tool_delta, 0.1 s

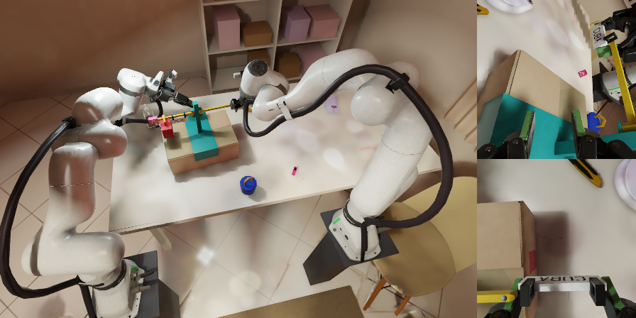R 28 848 911, -12 91 39, 96 0 29, 75. L -221 861 949, 90 42 -10, 28 -75 -60, 38. Camera 1084, 0 81 59, 100 0 0

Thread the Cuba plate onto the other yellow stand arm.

R496505497500501500460 L500500500500500500500
